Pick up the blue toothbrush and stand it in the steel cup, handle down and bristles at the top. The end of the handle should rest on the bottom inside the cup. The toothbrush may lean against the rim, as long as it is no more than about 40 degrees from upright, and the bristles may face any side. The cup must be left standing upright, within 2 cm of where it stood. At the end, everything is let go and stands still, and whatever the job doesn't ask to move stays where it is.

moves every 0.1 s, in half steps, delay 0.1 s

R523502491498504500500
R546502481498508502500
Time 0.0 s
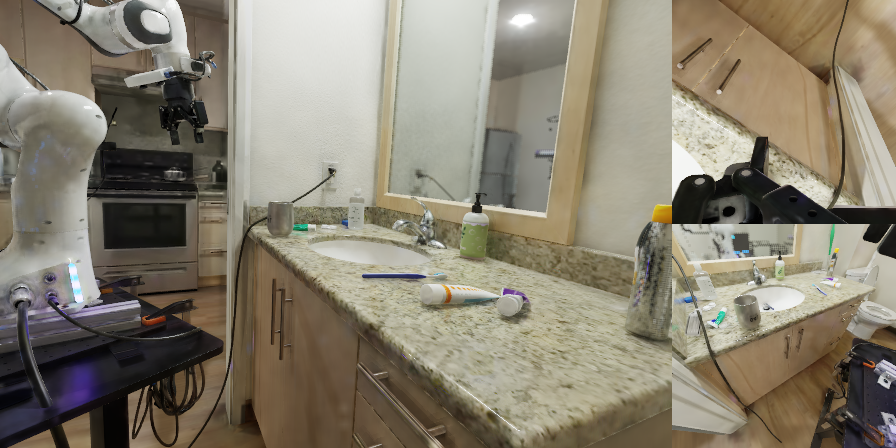C508 R400491492513598512412506546089e341421374

R586504465494516503500
R620506452493522505500
R649506441491526505500
R667506439491528505500
R675506437489530508500
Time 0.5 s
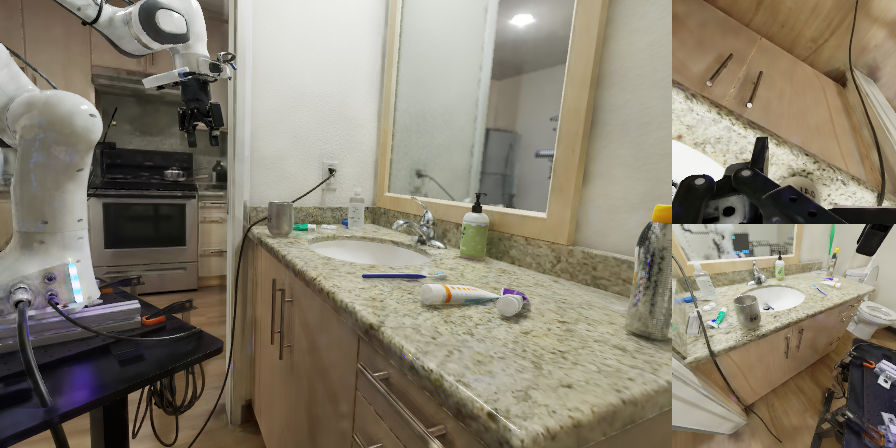C508 R416492484511599508418504557089e342419379

R679508439489530508500
R679510439487530510500
R681514439487530510500
R683516438487530510500
R685518438487530510500
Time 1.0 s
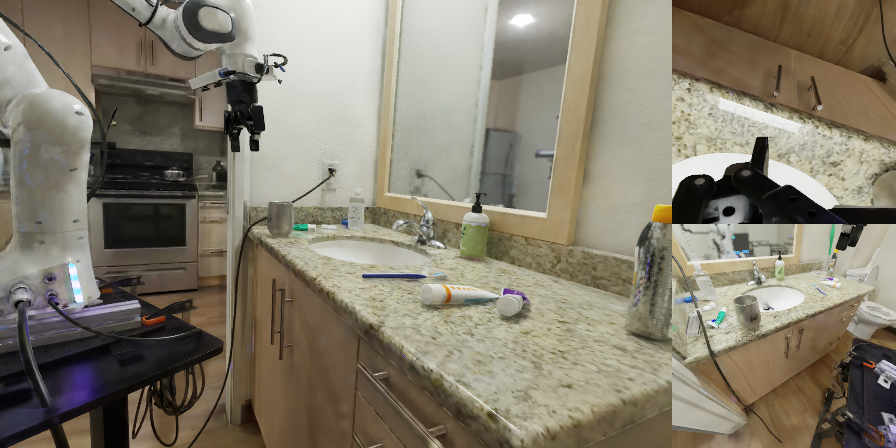C508 R446495472506600503431502573089e350410393

R685520438487530510500
R687520438487530510500
R687524438490530512500
R685526440490530512500
R683528442492530515500
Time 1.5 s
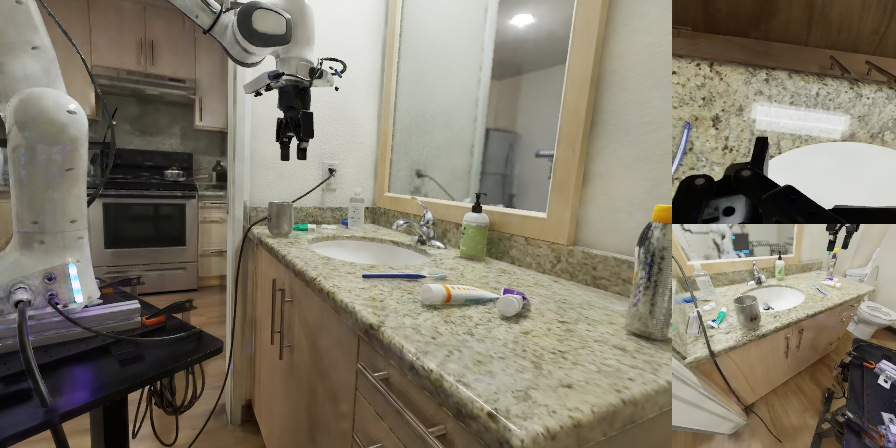C508 R478499459501600498448502585089e371405410

R680528445494530517500
R678530445494530517500
R678530445494530517500
R678532445495528519500
R680534445497528519500
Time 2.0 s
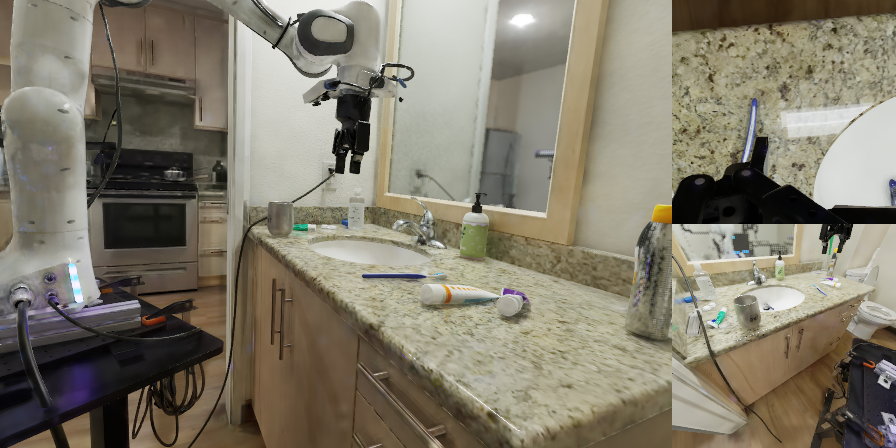C508 R505505448494600496465502594089e394410426

R667534451498526516500
R653534457498522514500
R621526470498516512500
R594516482500512510500
R562504495499506508500
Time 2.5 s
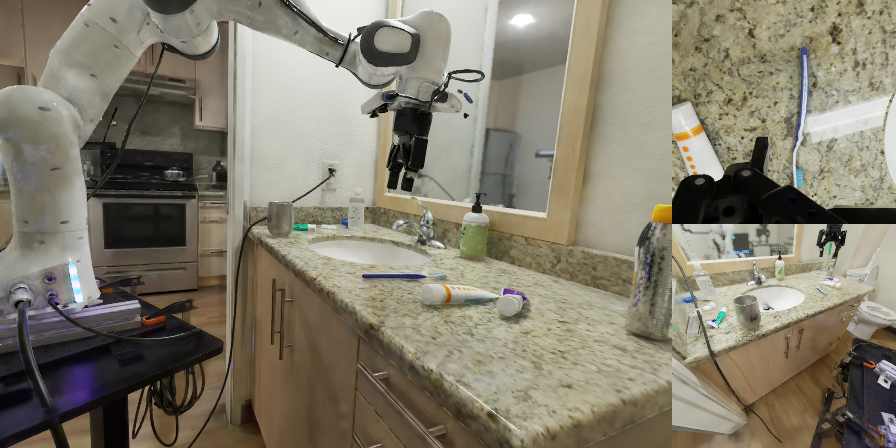C508 R534512436485599497483501599089e423430434

R537496505501504506500
R520490509
R510488511
R503488510
R501490508
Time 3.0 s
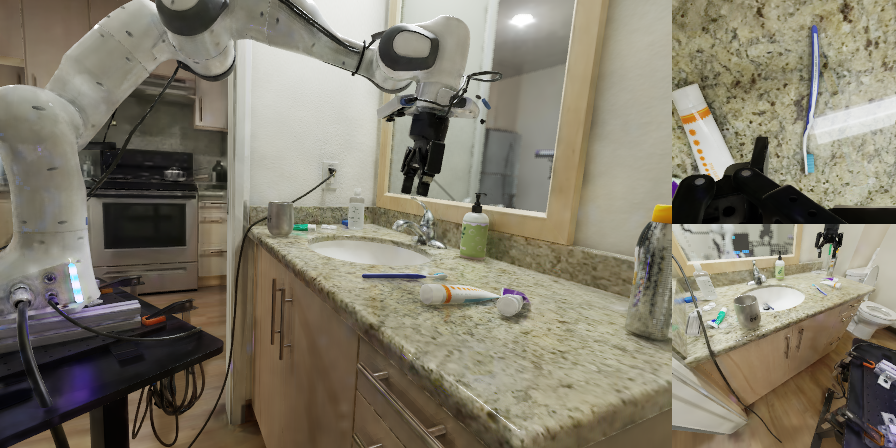C508 R540514435483598496484502599089e431438433

R503494504
R502496502
hold
hold
hold
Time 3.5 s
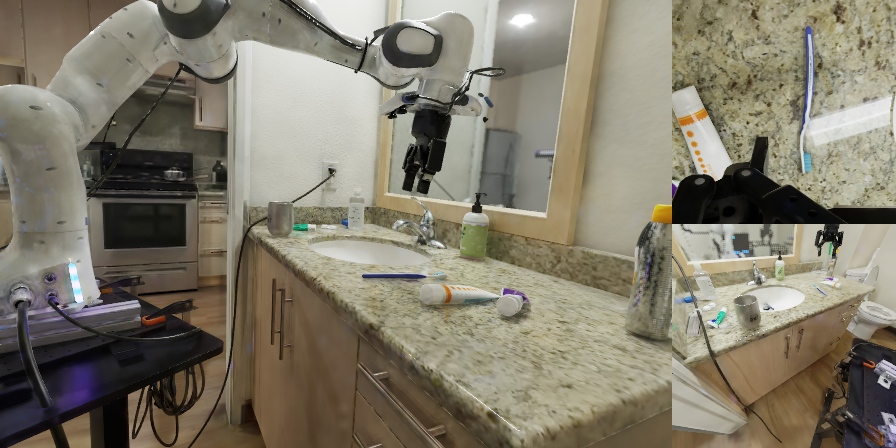C508 R540512436482598497485500599089e432440433

hold
hold
hold
R510522499500500498488
R524542496499502496488
R542582496499504494467
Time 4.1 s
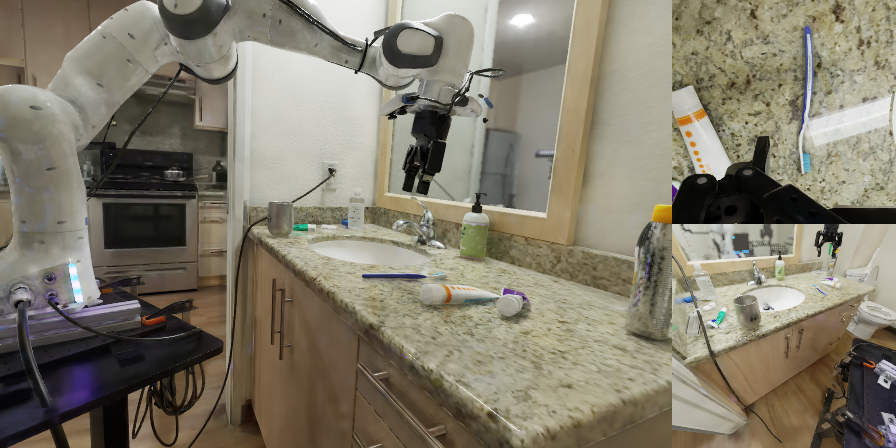C508 R540513436482598497486500599082e433441433

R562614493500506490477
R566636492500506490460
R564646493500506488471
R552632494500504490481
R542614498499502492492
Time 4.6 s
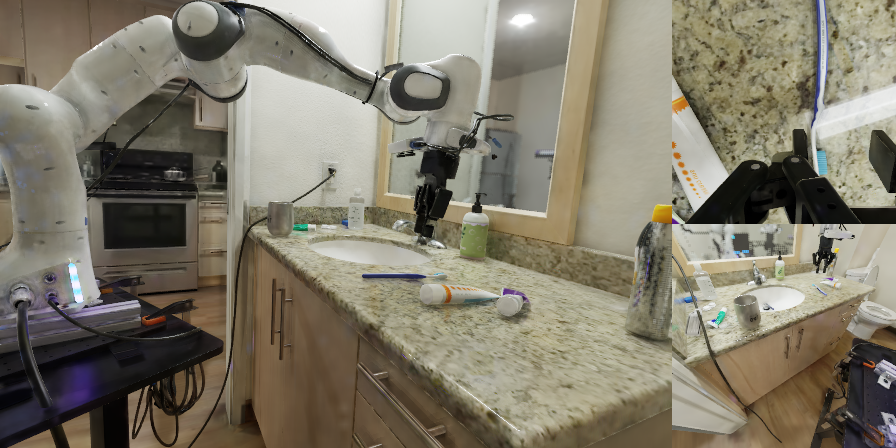C508 R547535435484599499489500599041e438450433

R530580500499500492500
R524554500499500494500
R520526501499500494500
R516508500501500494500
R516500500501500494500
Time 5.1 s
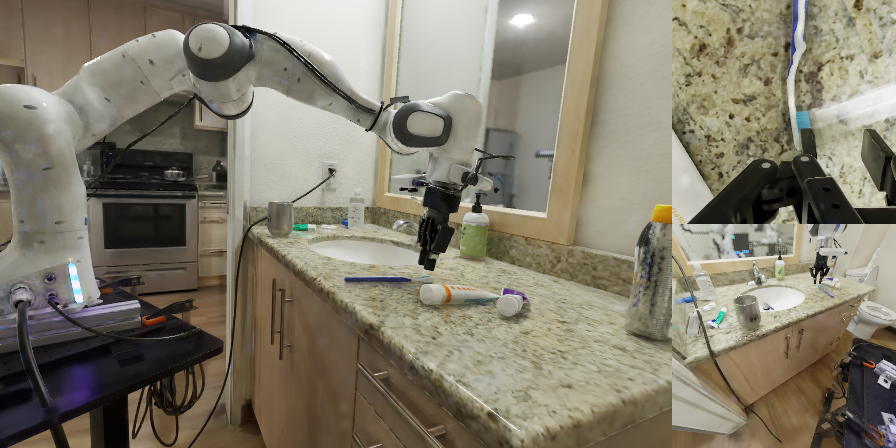C508 R550549435485599498490500599036e442457433

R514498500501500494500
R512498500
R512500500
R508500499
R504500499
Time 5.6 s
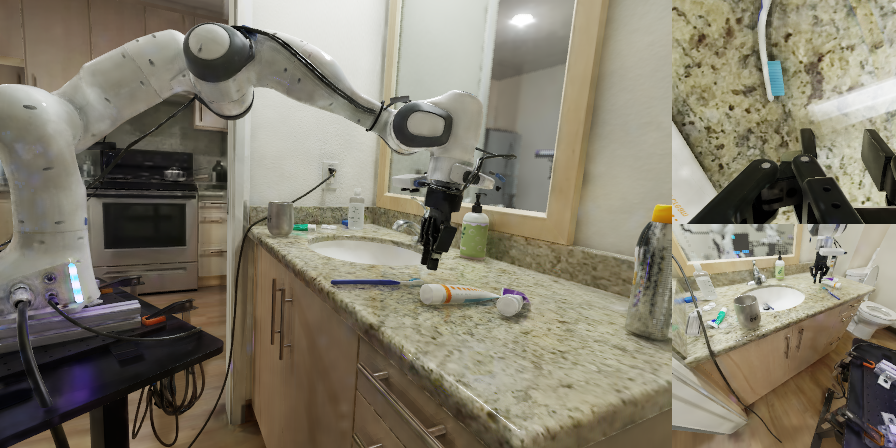C508 R552549435487599499490500600036e442458433

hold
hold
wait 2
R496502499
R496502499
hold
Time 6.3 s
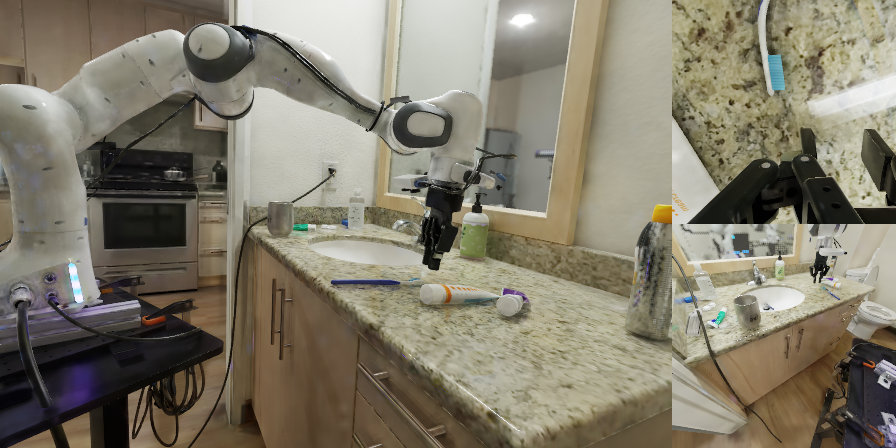C508 R552549435488599499490500600036e442458433

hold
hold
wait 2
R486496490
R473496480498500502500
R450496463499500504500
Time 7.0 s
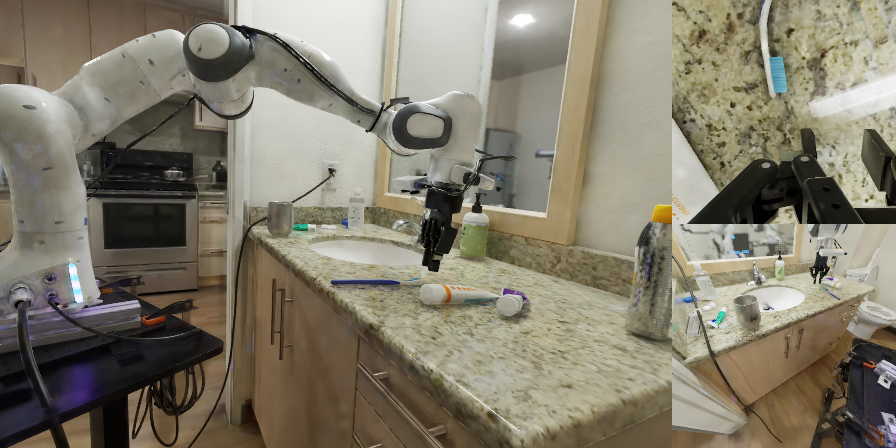C508 R552549434488599499491500600036e441457432

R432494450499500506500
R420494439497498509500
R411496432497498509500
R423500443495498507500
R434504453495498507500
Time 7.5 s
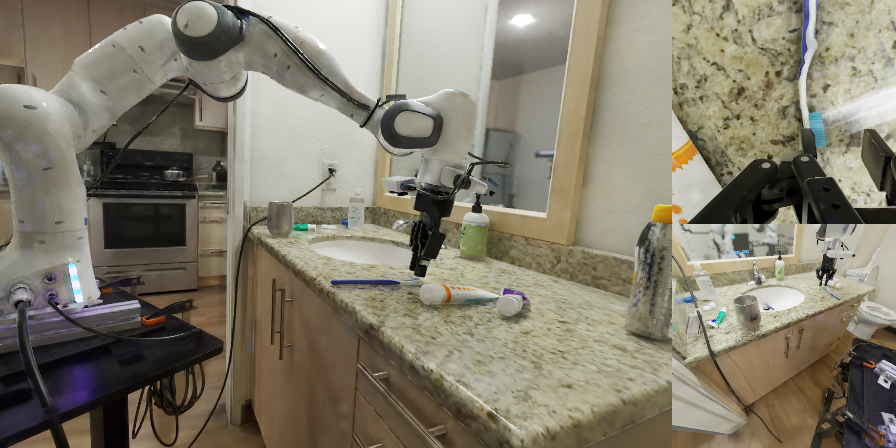C508 R543550427485599500493499600036e438449431

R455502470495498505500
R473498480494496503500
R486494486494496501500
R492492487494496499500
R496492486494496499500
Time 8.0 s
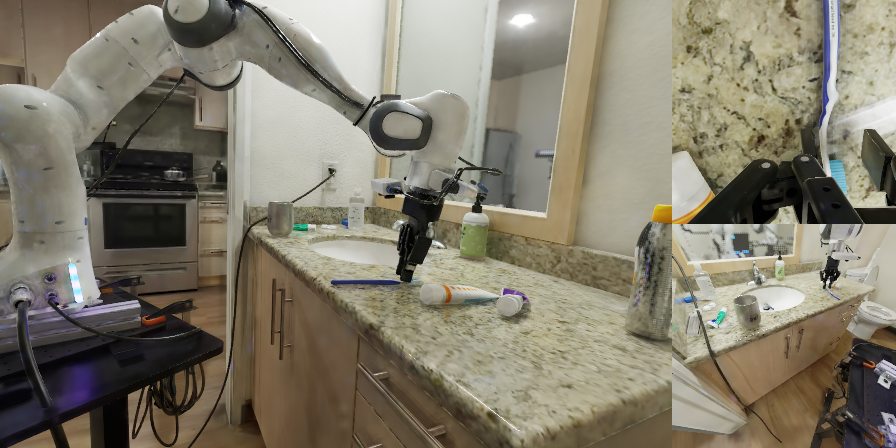C508 R536552423482598501494498600036e435444431

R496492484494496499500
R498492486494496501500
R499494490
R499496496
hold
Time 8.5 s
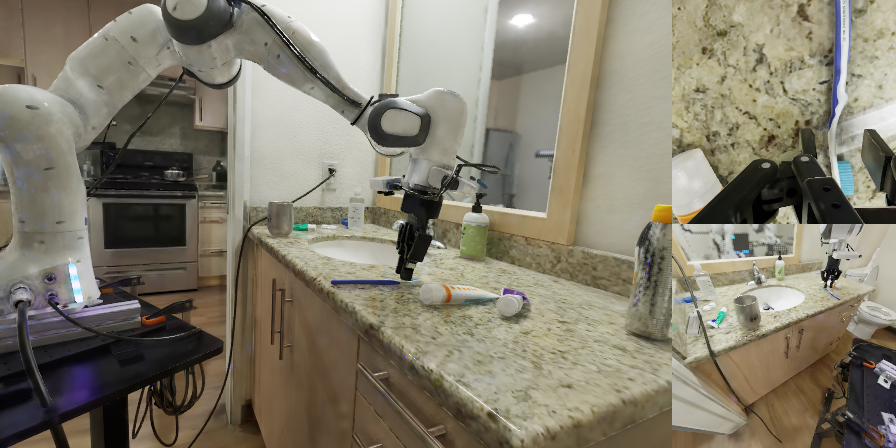C508 R535551421482598498492500600036e434443431

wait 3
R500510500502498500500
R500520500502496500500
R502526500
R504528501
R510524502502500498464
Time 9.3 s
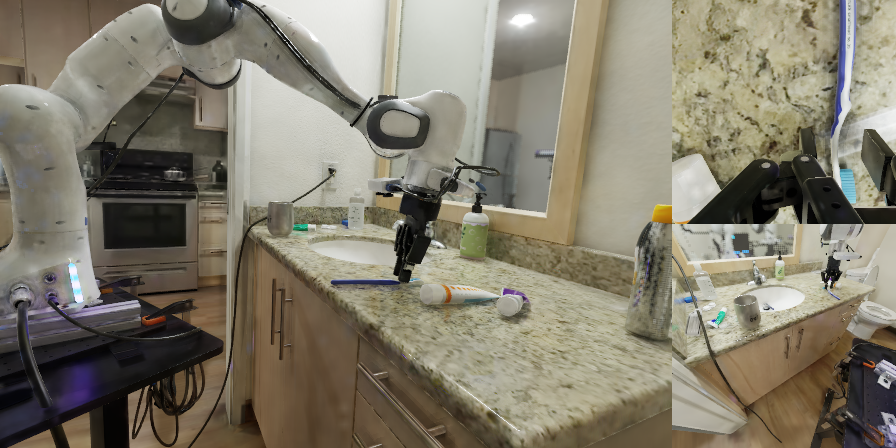C508 R534552421481598498490500599036e434443431

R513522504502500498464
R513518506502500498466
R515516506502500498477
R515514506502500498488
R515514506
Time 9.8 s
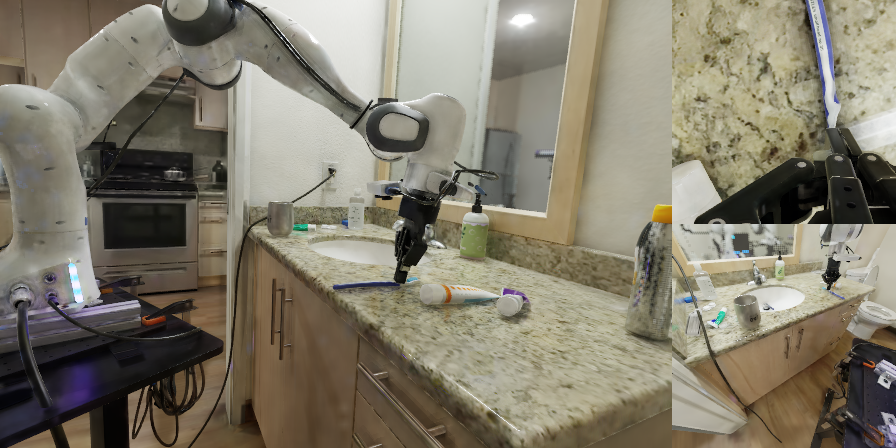C508 R534553420481598497490501599003e434443432

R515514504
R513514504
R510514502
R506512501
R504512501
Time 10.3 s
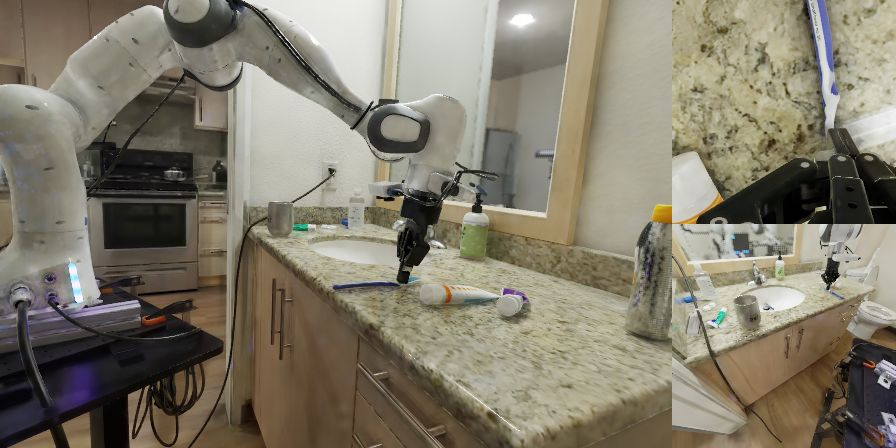C508 R535553421482598498489501599000e435444431

R500512502
R500510502
R498510502
R498510502
R498510502
R498510502
R498510502
R498510502
R498510500
R498502500
R498492500
R498490500500502500514
R496486501500502500508
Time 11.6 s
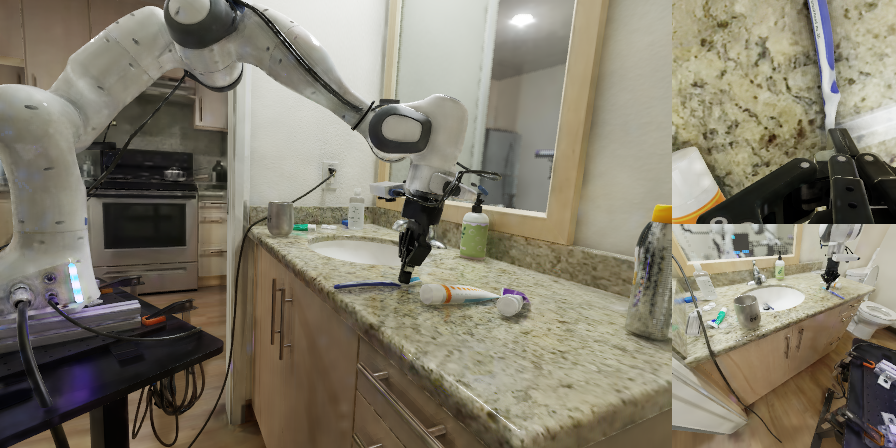C508 R536554421482598498489500599000e435444431

R496486499500502500533
R496486499500502500524
R496486499500502500522
R496484499500502500512
R498482498
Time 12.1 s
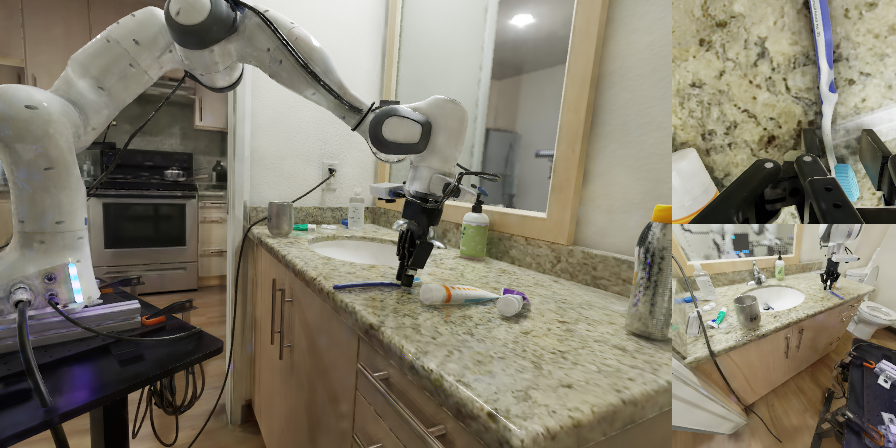C508 R536554421482598498489500599035e436444431

R498480498
R498480498
R498480498
R496484499
R494488499
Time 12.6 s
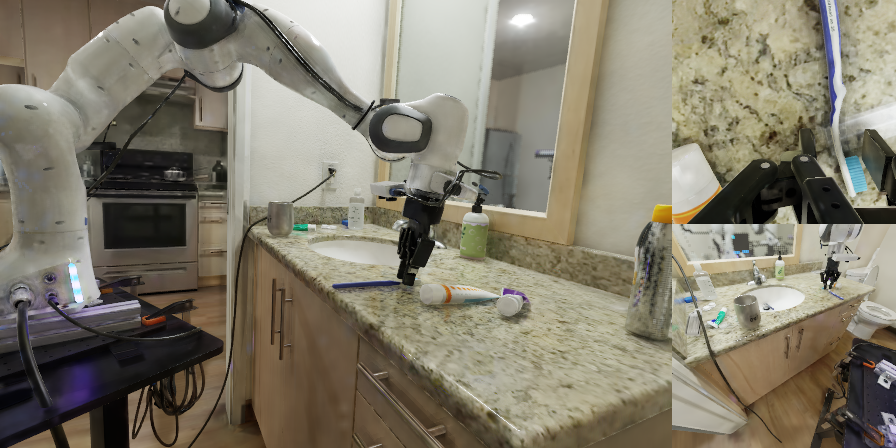C508 R537553421483598498489500599037e435444431

R490494501
R488500502
R488502502
R490502501
R492500501
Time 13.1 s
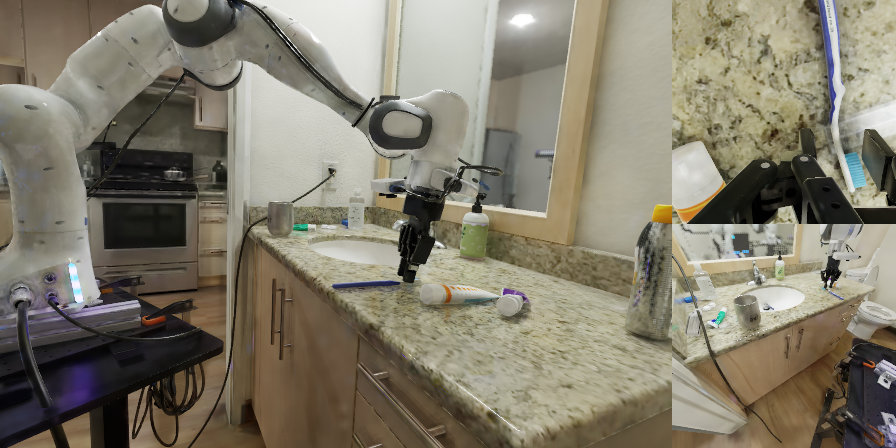C508 R536552421483598498490500599037e435443431

R496498503
hold
hold
hold
hold
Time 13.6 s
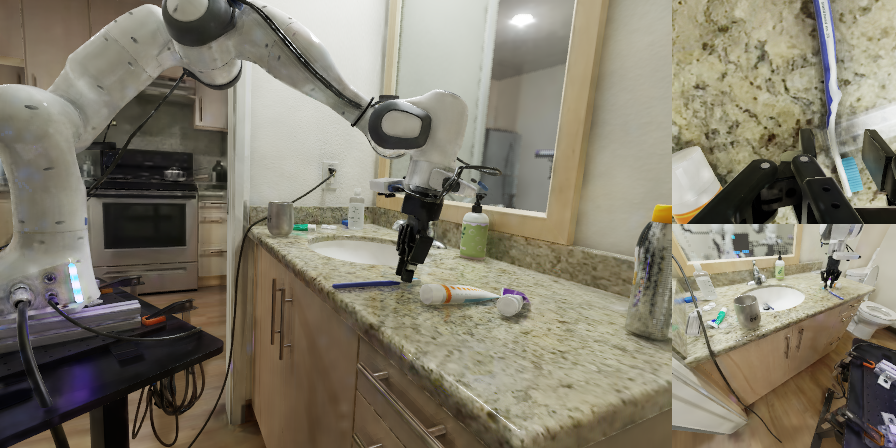C508 R536552421482598498490500600037e435443431

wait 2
R500510498500486500500
R498518498500474500500
R498524498500468500500
R501526496500466498500
R507524495498472498491
R511520494497480496491
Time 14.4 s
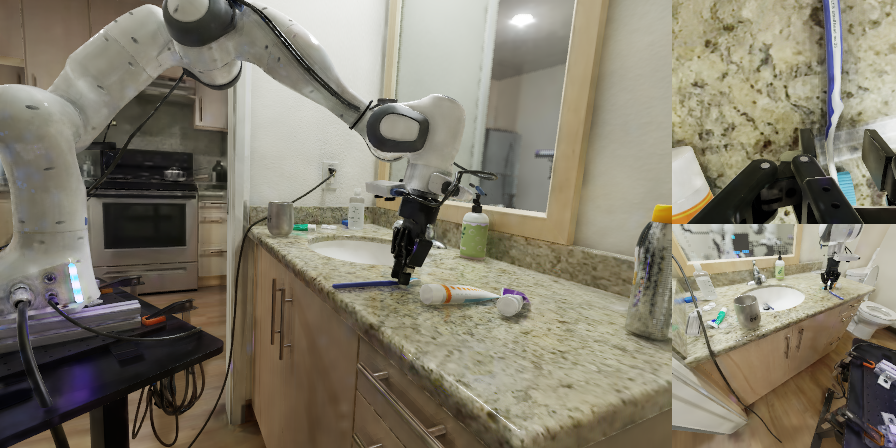C508 R534553421481598497480499598037e435443432

R513516494497486496466
R515514494499488494473
R515514494499490494476
R516512496499492496486
R514512496499492496493
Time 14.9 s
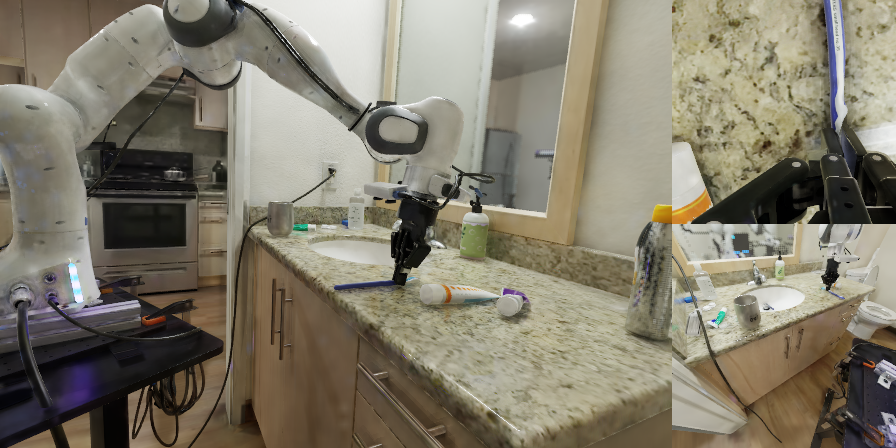C508 R533554421481598496475499597008e435443432

R514512496499494496493
R512512496499496496493
R508512497
R506512497
R504512497
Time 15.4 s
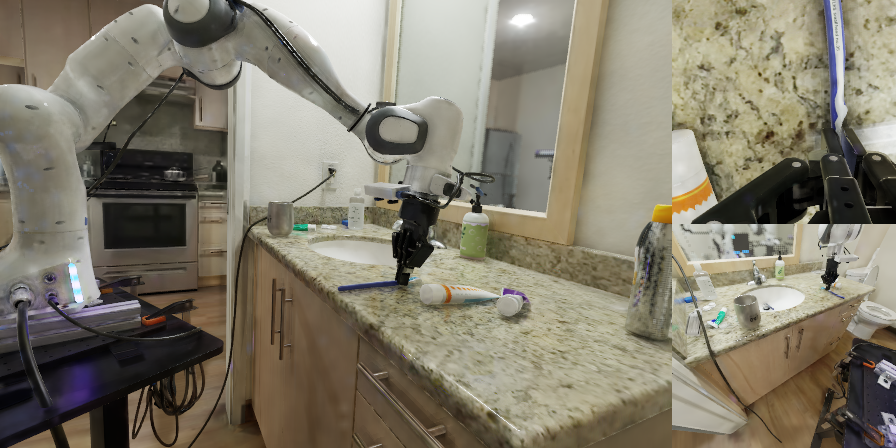C508 R535554421483598495472500596008e435443432

R504512497
R502512498
R502512498
R502512498
R502512498
R502512498
R502512498
R502512498
R502512498
R502512498
R502512498
R502512498
R500512498
R500512498
R500512498
R500512498
R498490500
R496466501
R486426514498494502493
R474388530498486502493
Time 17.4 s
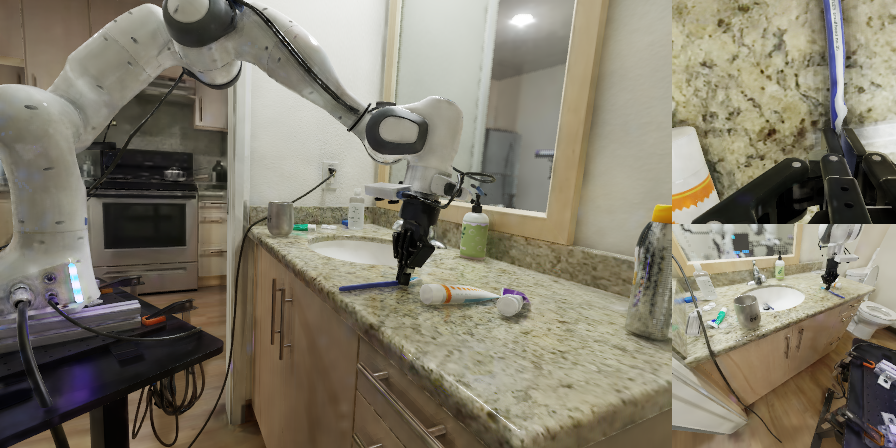C508 R535554421483598495471500596008e435443431

R452358558503470493493
R431344579508456487493
R405350597513446480493
R388364606519442477493
R375382610523440476493
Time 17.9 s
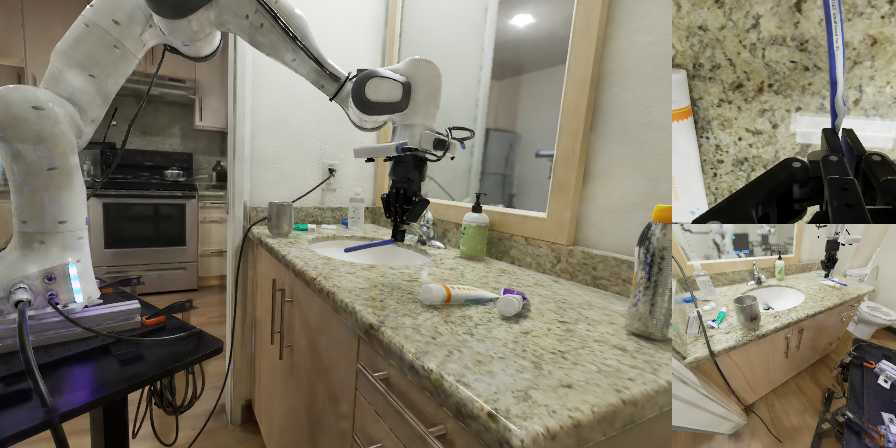C508 R532532433494600494449502586008e422428432

R369396609525438476493
R367406609525438478493
R367414609527438478493
R369420613530440481493
R372424618534440483493
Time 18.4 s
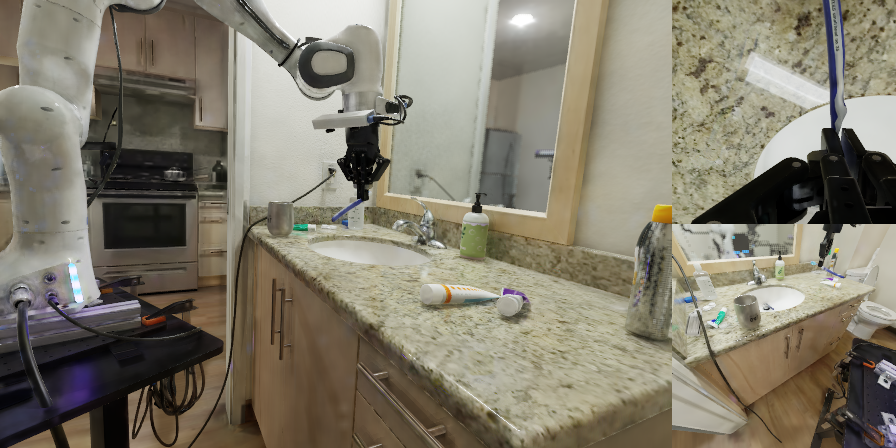C508 R514515455509599508419502559008e398411426

R377430622536440486493
R379434623539440488493
R381438625539440492493
R385440626540440494493
R388444628540442496493
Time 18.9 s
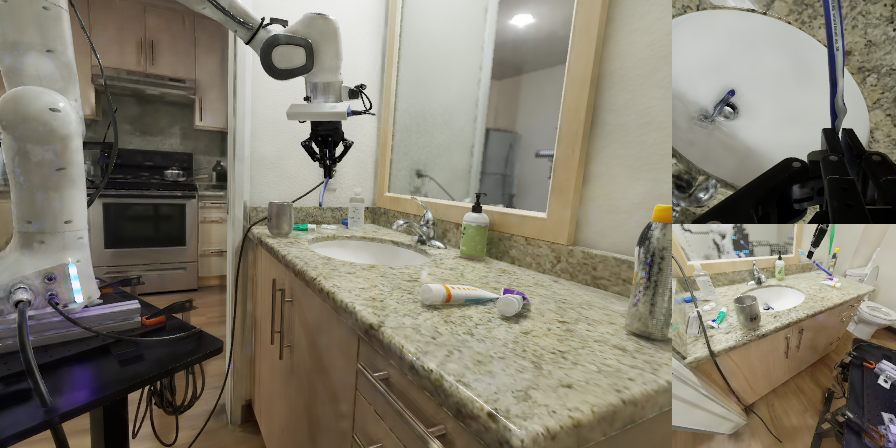C508 R493504479509595531402502522008e381406421

R386446630540440500493
R384448633541438506493
R387448634540438508493
R399454624538444510493
R414456616534450511493
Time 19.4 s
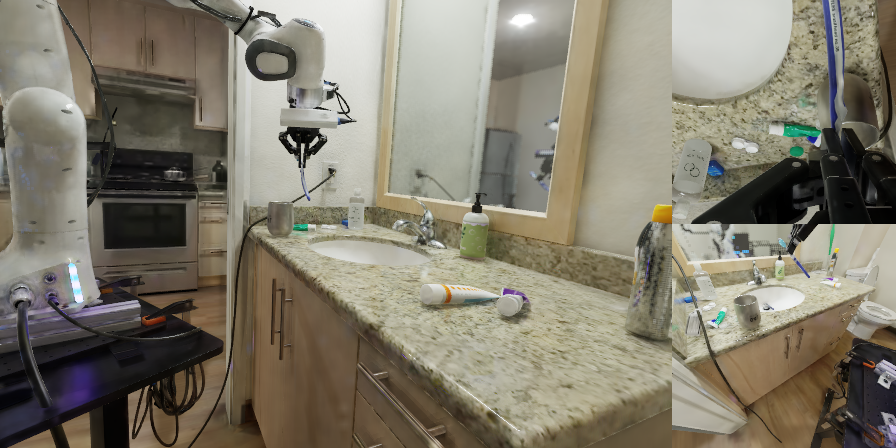C508 R475498501496587550401503487008e376405419

R441462594528460512493
R463470578524468511493
R484476553518480510493
R495480535511490508493
R499478522509494509493
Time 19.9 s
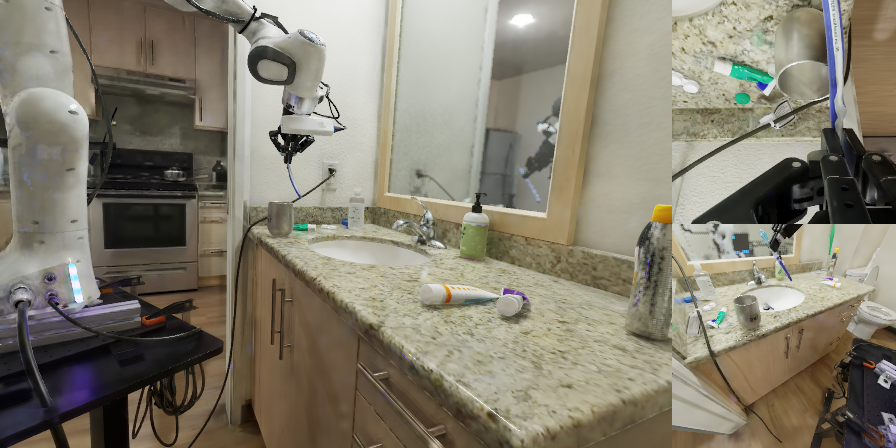C508 R463495516480579558407503463008e378406422

R499476518509496509493
R498474516509498509493
R498476516509498509493
R502480512507498507493
R503488506
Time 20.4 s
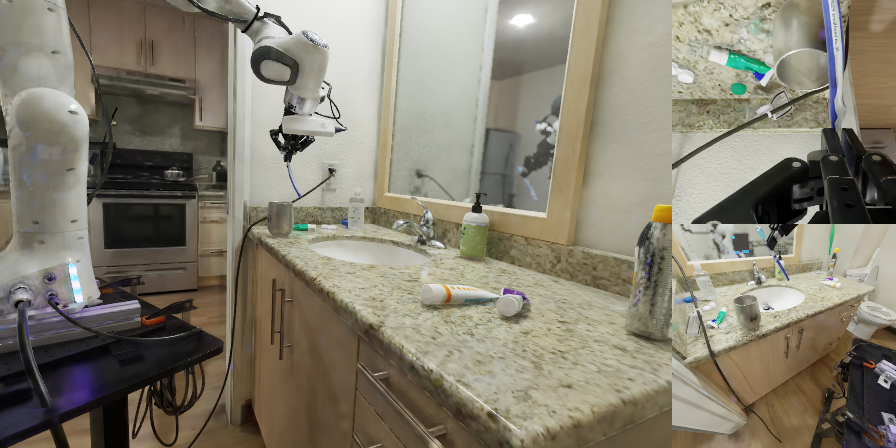C508 R462493518477577559408502461008e380406423

R503496504
hold
hold
hold
hold
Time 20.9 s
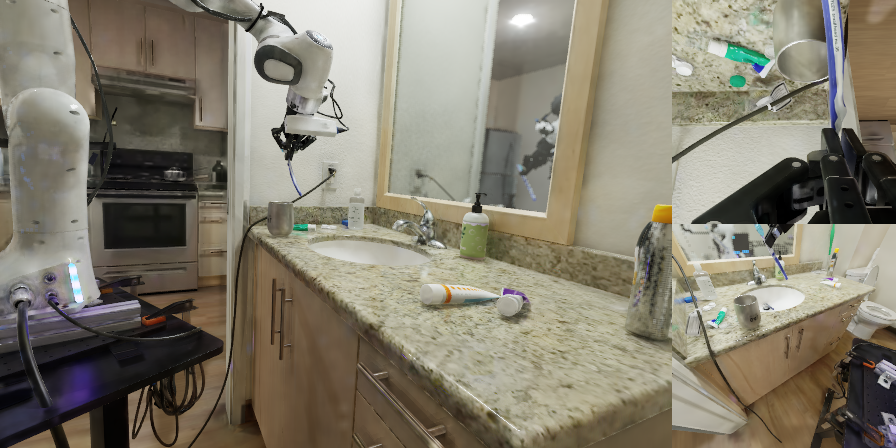C508 R463492519475576560408501461008e381406424

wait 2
R491492520504502501493
R480484541509502505493
R467470576516504512493
R457460602523506517493
R453462620530506524493
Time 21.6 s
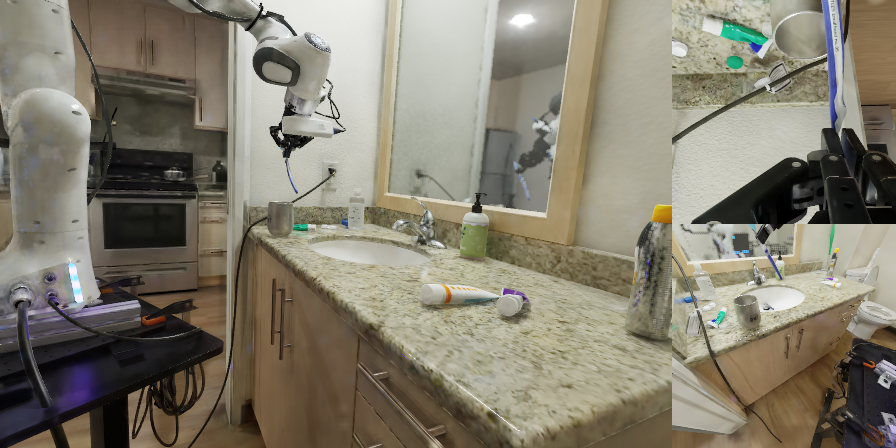C508 R459489526473571565408500462008e381406425

R454468626537508529493
R469510602537508531493
R483548575537506531493
R496584541526504522493
R503604518512502512493
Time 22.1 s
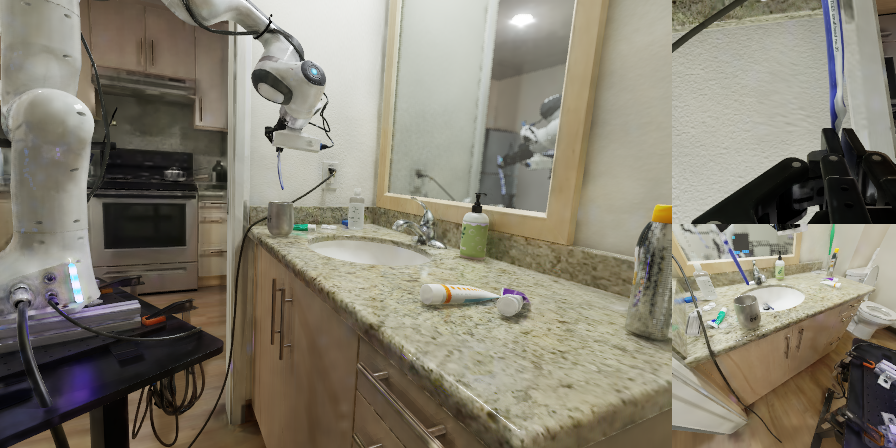C508 R452486546465547581407492465008e385408431

R504610499505502505493
R501604492
R500602488
R498602486
R498592486
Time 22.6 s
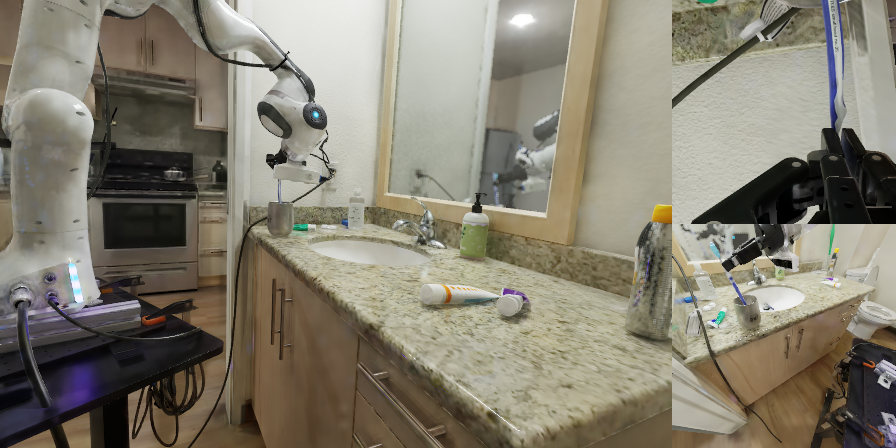C508 R453505548464542583407490465008e393412439

R498582488
R496562488
R497546490
R495526493
R495514493
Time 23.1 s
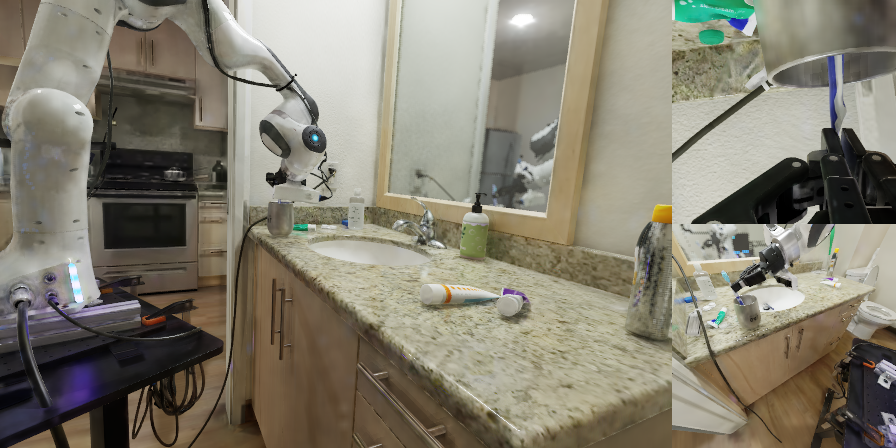C508 R453518547464543583407490465008e398416444

R495506493
R495504493
R495504493
R495504493
R495504495
R495504495
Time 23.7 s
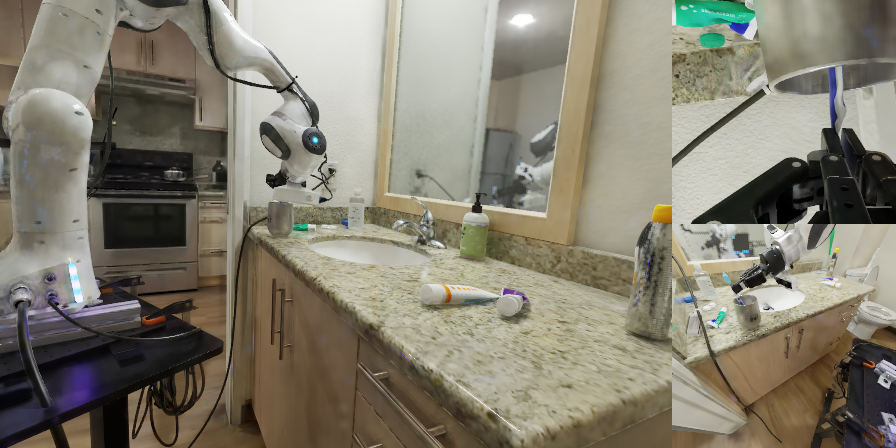C508 R453519547465542583407490465008e398416444

R495504495
R495502497
hold
hold
hold
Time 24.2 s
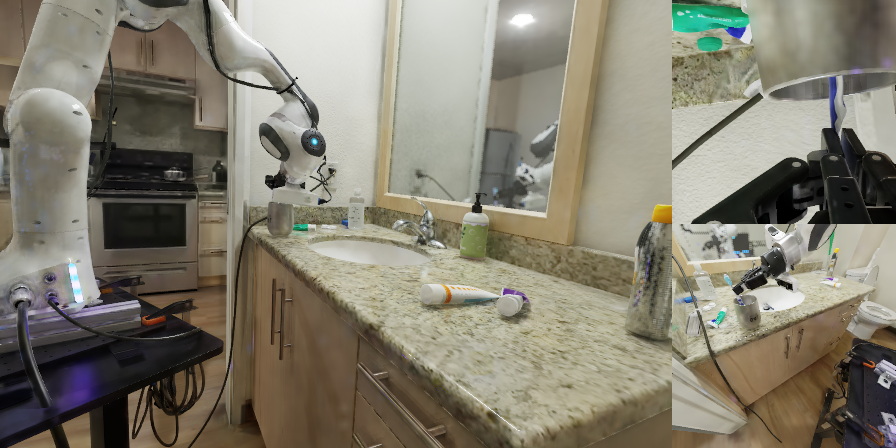C508 R452520546464542583407489465008e398416444

hold
R500498498500500500519
R500498498500500500519
R501496496500500500519
R503496491500500500508
R507488481
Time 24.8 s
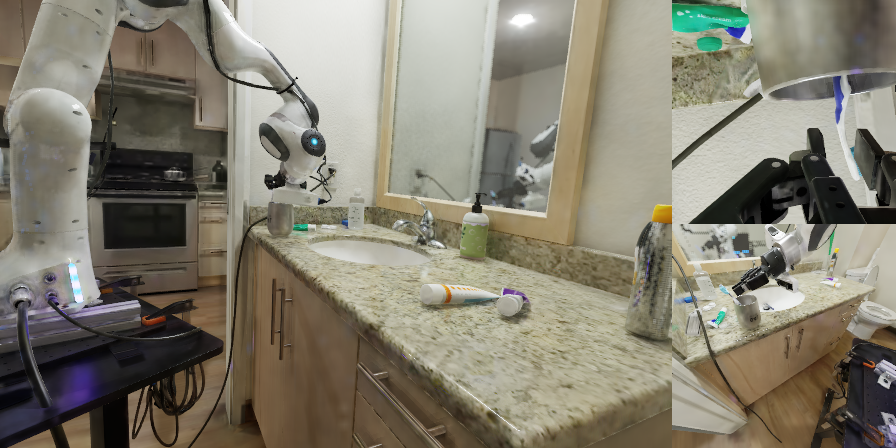C508 R453519546464542583407489465027e398416444

R512482470
R520466442498498498508
R526452419494498499509
R530438403491498497540
R531426398490498500537
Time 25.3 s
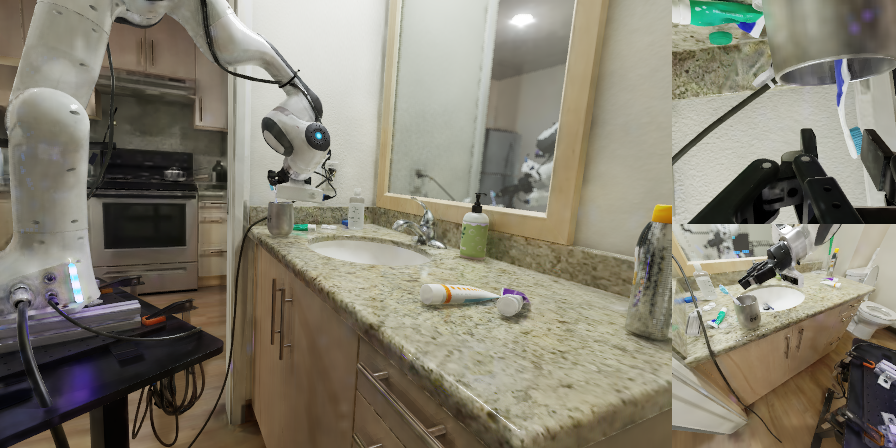C508 R457515540466542584406491466036e397414440

R521432414490498501540
R514444429490498501540
R502468457492498503532
R494488475492498503523
R490502487493498505513
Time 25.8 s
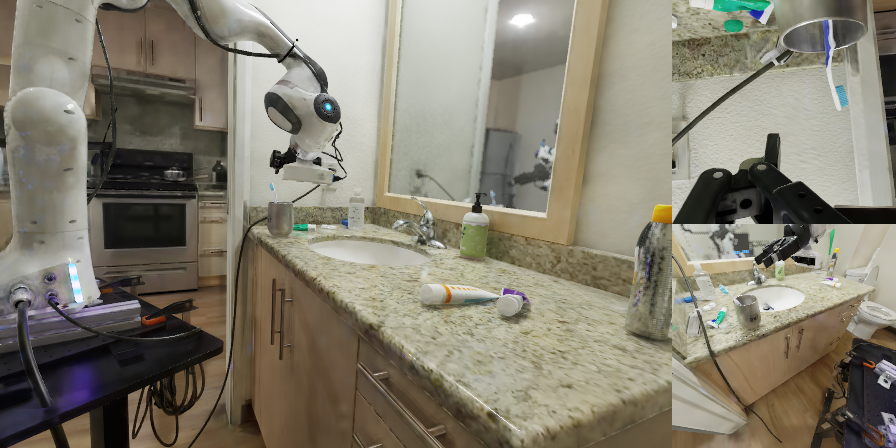C508 R463503527467544583406493466081e393411432

R491506491493498505500
R493506491493498505500
R495504493492498503500
R497502494492498503500
hold
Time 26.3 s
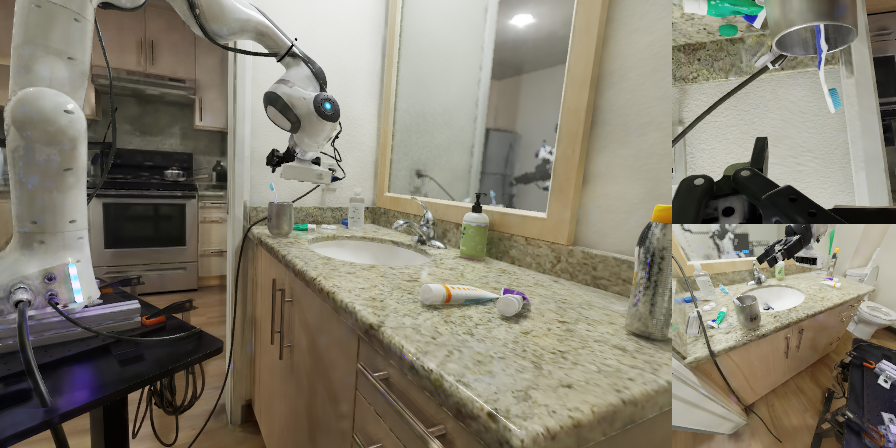C508 R461504526466545583406491466089e393410432

hold
R502496502
R503498504
R503500504
hold
